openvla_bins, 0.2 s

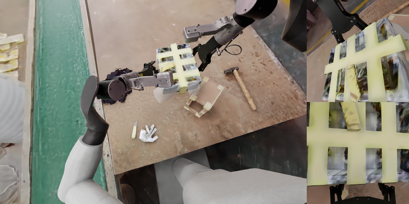R 187 -179 563, -33 31 89, -17 -95 27, 71. L 16 -135 560, 59 -38 72, 19 92 33, 0. Camera 778, -5 -34 -94

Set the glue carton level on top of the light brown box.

136 131 125 126 128 129 255 135 131 125 127 127 127 4
